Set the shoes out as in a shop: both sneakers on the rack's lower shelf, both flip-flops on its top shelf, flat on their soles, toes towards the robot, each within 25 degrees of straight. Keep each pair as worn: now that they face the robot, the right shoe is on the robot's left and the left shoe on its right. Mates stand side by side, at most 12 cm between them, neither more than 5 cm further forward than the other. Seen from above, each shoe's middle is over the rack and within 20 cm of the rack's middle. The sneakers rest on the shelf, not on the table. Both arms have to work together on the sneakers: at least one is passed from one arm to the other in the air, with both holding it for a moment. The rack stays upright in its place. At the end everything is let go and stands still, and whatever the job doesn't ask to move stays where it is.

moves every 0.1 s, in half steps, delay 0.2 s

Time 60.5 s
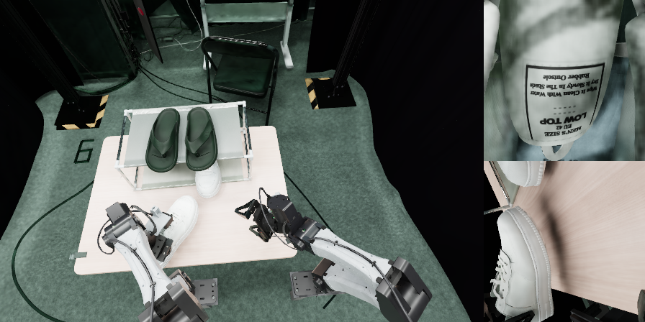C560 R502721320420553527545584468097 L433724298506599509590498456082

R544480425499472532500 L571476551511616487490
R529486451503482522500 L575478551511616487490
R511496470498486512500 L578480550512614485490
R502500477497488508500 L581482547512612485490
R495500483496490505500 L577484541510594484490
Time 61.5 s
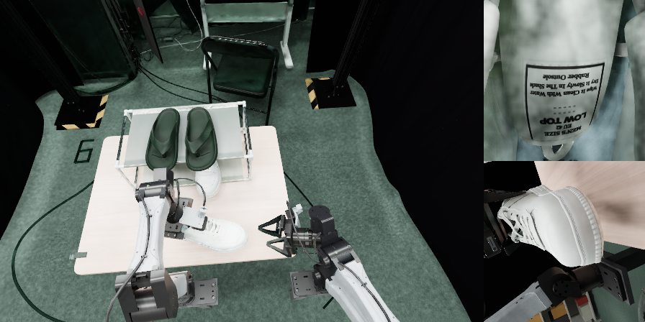C560 R515714306406532514528593477097 L451720315516599500482503402082

L521492506498504487490
L522492504498502487490
L520492503498502487490
L520492503498502487490
L518492502498502489490
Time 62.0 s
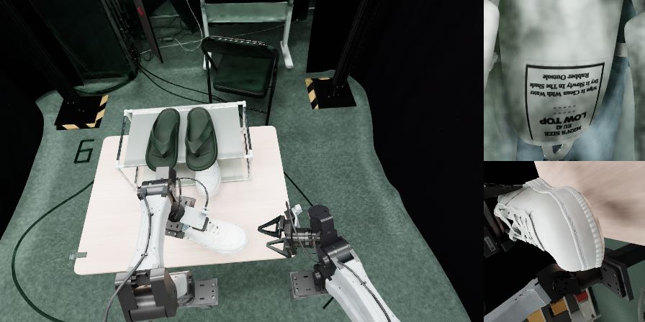C560 R515714305406532512528593476097 L451720316516599500477504403082

L515496499497500490490
L510498495498500495490
L505500493
L502500494
L499500496
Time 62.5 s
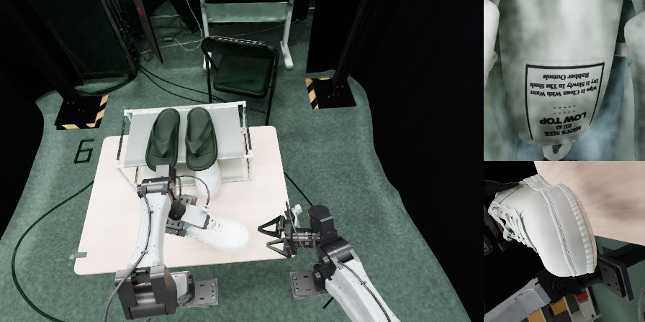C560 R515714305406532512529593476097 L454719317521598500476505403082

hold
hold
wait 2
R486482520521500508500
R473468539540498513500
R454478539547490517500
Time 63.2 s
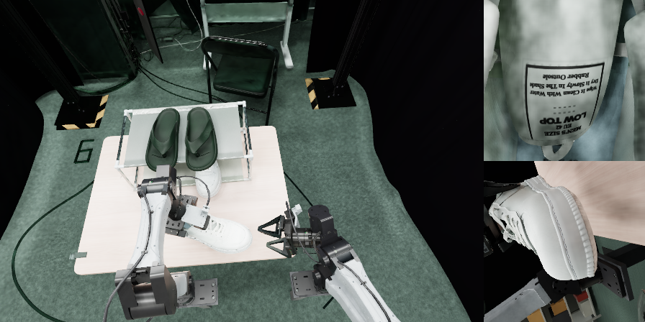C560 R515714305406532512528593477097 L454719316522598499476505403082

R440500529545486516500
R432522511530480511500
R429520502522476510500
R432516501514478507500
R437516498509480505500
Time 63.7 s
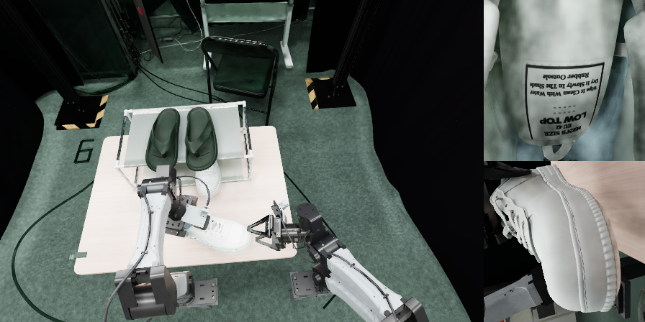C560 R505716307403526503526597495097 L454719316522598499476505403082

R451508499507486505500
R463496503508492507500
R478488509510498508500
R487488506508502507500
R493488508507504505500
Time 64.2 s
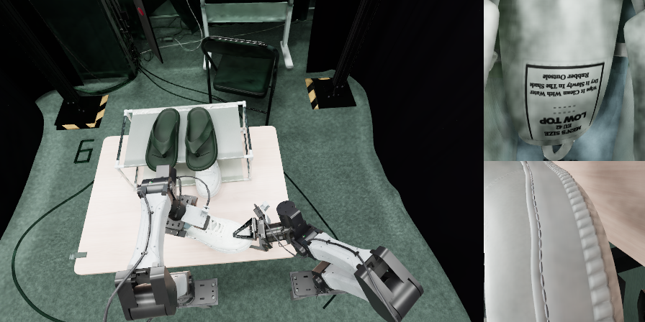C560 R495723305405528489528596496097 L454719316522598500476505403082

R495490507505504504500
R495492507
R496492505
R496494505501502503460
R499496504501502503460
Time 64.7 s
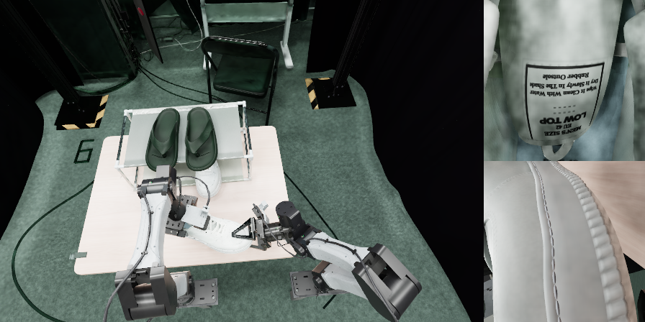C560 R494722306404527490527596499097 L454719316522598499476505403082

R499498502500500500460
R499498502500500500469
R499498502500500500469
R499498502500500500469
R499498502
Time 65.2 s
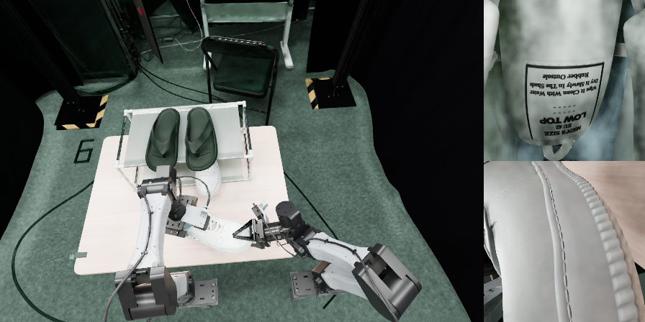C560 R494721306404526491526596499064 L454719316522598499476505403082

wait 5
L499500502500500500517
L499500502500500500517
L500500500500500500514
R498490499504498506490
R496478499511496510490
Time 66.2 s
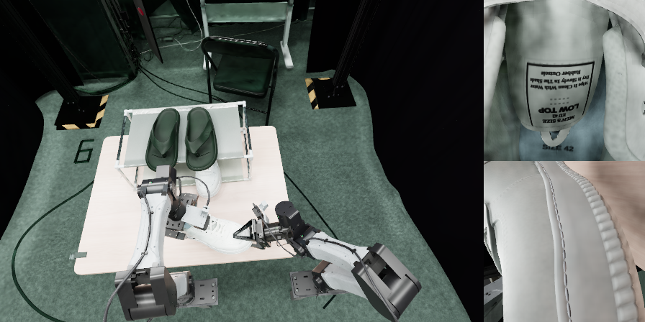C560 R495724306405529491529595495064 L454719316522598500476505403097

R496476501511496510490
R494478498511496510490
R496480499509496510490 L497492497
R497484497508496507490 L496482494500498500500
R499490496505496504490 L488458493506488502500
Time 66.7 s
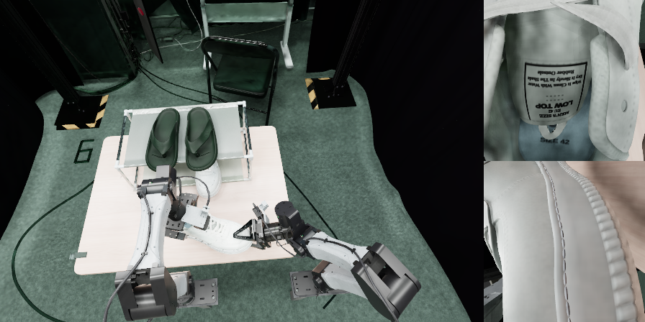C560 R494723306405529492529596496063 L454719316522598500476505403097

R499494496 L481436495511480506500
L470414502516460508500
L457404506517442512500
R488496521504516501490 L450408514515418512500
R473488544505532504490 L446416521514402509500
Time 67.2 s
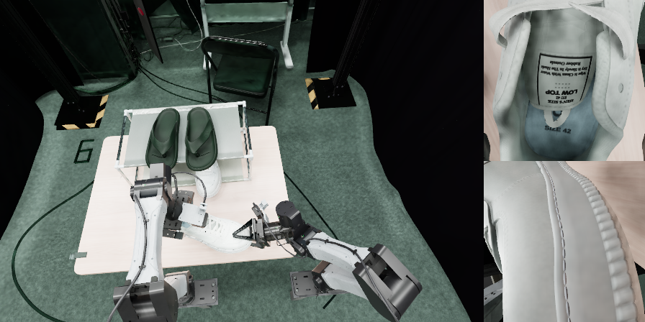C560 R494721306404526491526597499063 L453709316520598508486511402097

R450480561505552510490 L447428530514388503500
R437478575502568513490 L446436538516382497500
R426486569496580516490 L448440545519378490500
R425486566492588521490 L447442551520378486500
R430490564494596523490 L445444557524378481500
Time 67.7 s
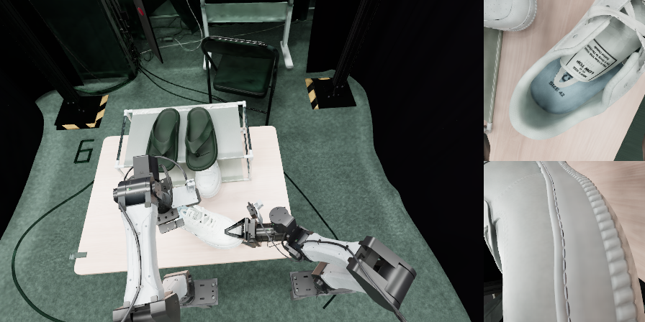C560 R486720309403524505524597499063 L447693319508596526542520411097

R437488567496602524490 L445444563527378480500
R448492562501604526490 L445444563530382477500
R457500554504604525490 L444440565532386476500
R470512540505592521490 L448444560533404480500
R482524527503580516490 L450448556530418483500
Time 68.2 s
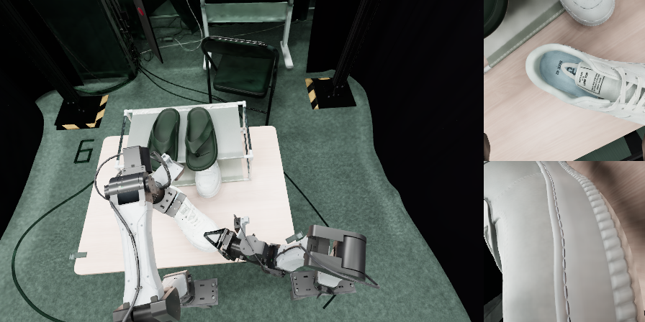C560 R469728308411524540521597488063 L443684326498593537590518461097

R496520524502562511490 L458460546524442492500
R503520520502548507490 L464466540520460497500
R516514525502538505490 L469476531516474502500
R522512527503532503490 L473478528513484505500
R526512527502526501490 L473480528512488507500
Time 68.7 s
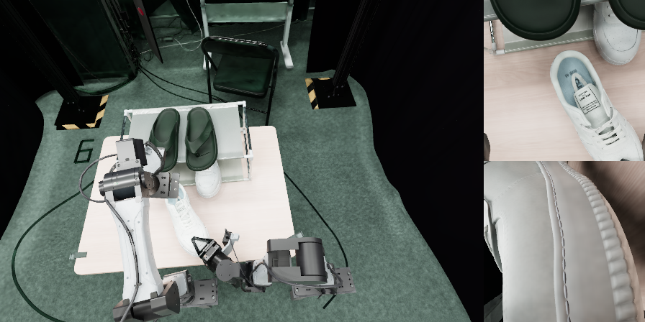C560 R459732306423518562512598486063 L441679332493590543600509499097

R525512524501524498490 L473482528512490509500
R524512522501522498490 L474484525512492509500
R524514522501522498490 L474484525512492509500
R522514521501520496490 L477484523510494508500
R519512518501516496490 L485488518508496507500
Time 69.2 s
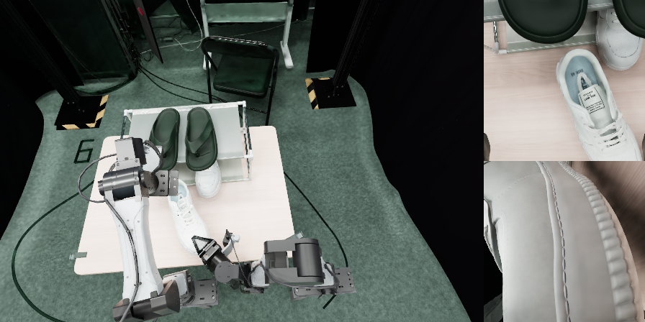C560 R460731307426516565509599485063 L440678333491589544600508504097

R514506514503512497490 L492492510505498504500
R510504508503508497490 L497498503
R507504505
hold
L503502497
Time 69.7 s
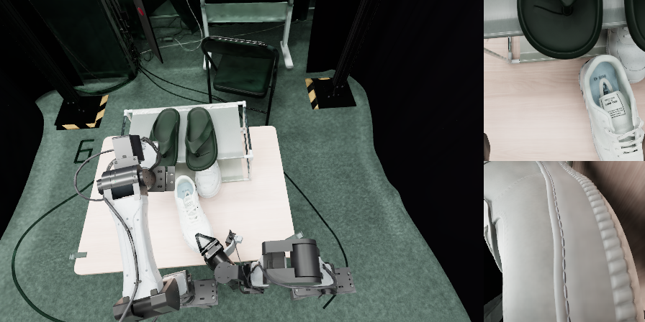C560 R462733309431516571509599486063 L437676336487587548599511506097

L503502497
L501502496
L503502497
L503502497
L501502496
L501502496
L501502496
L501502496
L501502496
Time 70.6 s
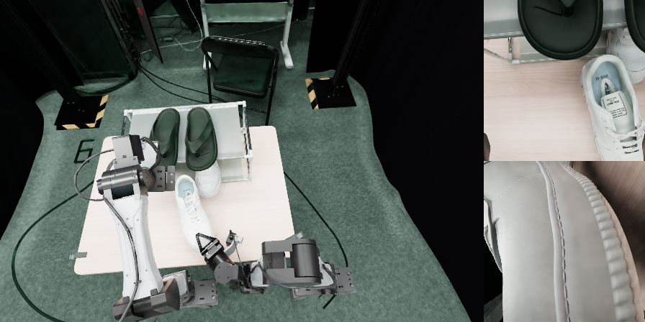C560 R463733309432516571509599486063 L437676336487587548599511507097

L501502496
hold
hold
hold
hold
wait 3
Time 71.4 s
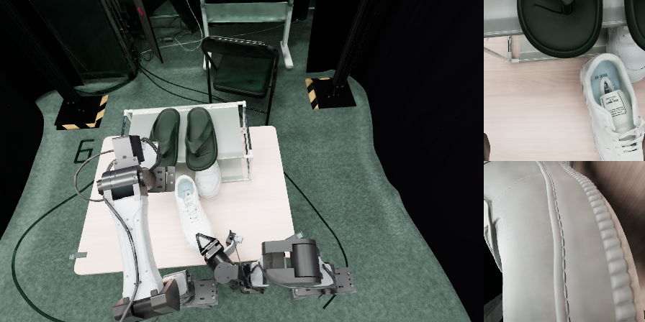C560 R463733309432516571509599486063 L437676335487587548599511507097

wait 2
R490504503498496499490
R480506508499494497490
R464506527497494497490
R448506549497496497490
R438506582497504497490
R438510599497510497490
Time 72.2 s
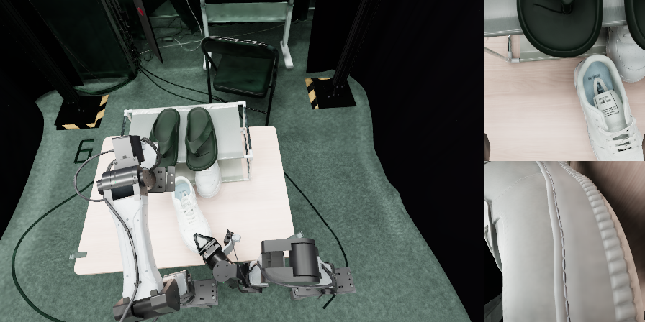C560 R460733311430518569510598485063 L437676335487587548599511507097

R439516608496522494490
R444520612497530490490
R443518609497538490490
R447516611497548490490
R447512611499552491490
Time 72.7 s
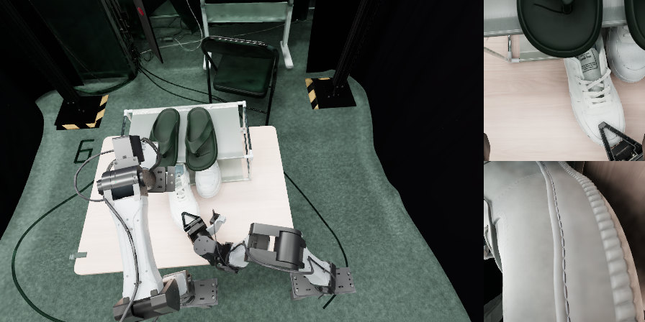C560 R447735331438519576510598483063 L437676335487587548599511507097

R448510609499552491490
R454506602499546496490
R462504599500540500490
R479512582499532502490
R491518567501526503490
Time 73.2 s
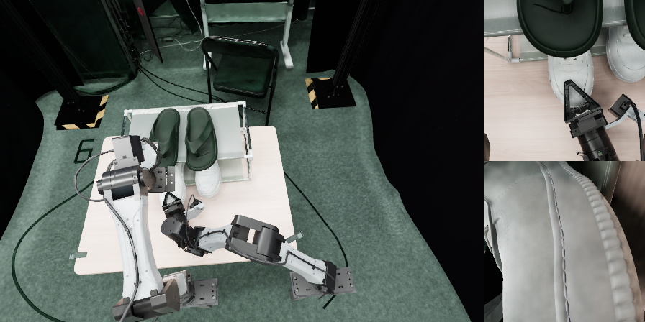C560 R430735350458519589506598482063 L437676335487587548599511507097

R506528543500520500490
R510532525498514499490
R512524515498512499490
R510514512500510500490
R509506512500510500490
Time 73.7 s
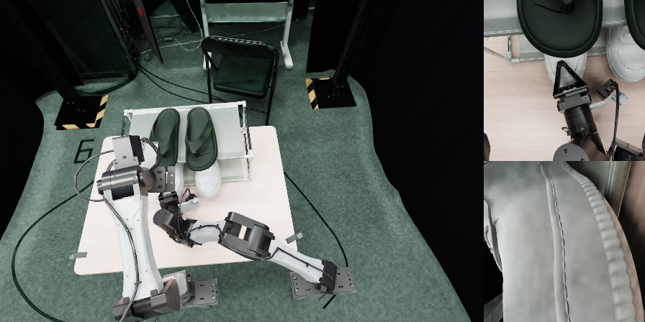C560 R427740359465519592503598481063 L437676335487587548599511507097

R510506512500510500490
R510506512500510500516
R510506512500510500516
R511506510500508500514
R512520509498506495500
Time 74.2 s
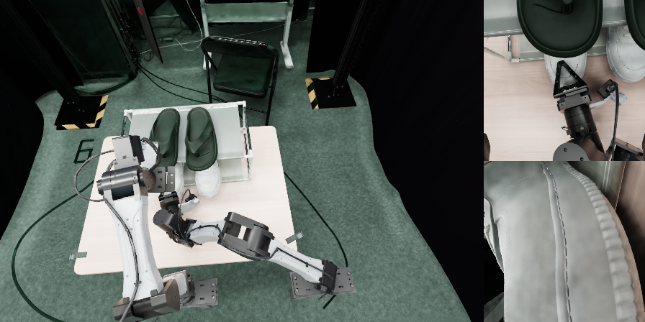C560 R427739359466518592502598482070 L437676335487587548599511507097

R512522507498506495500
R512522507498506495500
R511518506498504495500
R507518505498502495500
R505518504498500495500
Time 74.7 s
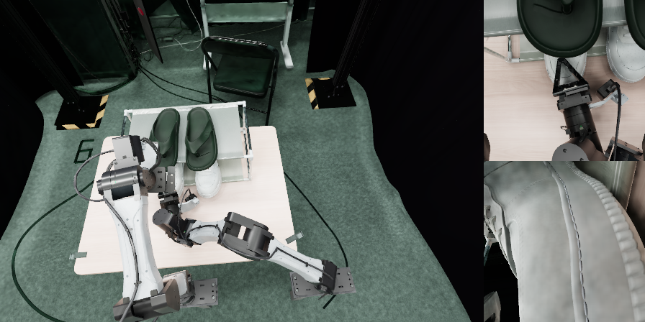C560 R427738360468516593500599483078 L437676335487587548599511507097

R502516501
R498514495498498495500
R495512492497496497500
R495512492
R496512492
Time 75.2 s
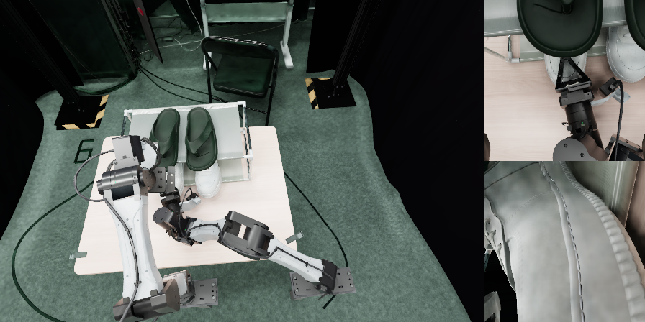C560 R429739361471517594500598483078 L437676335487587548599511507097

R498512495
R498512495
R499510497
R499510497
R499512497
R499512497
R501510498
R501510498
R501510498
R502508488498498495500
R505506481498496495500
R513504458497492490500
R520500435495488485500
R531486420495488483500
R538472418495488483500
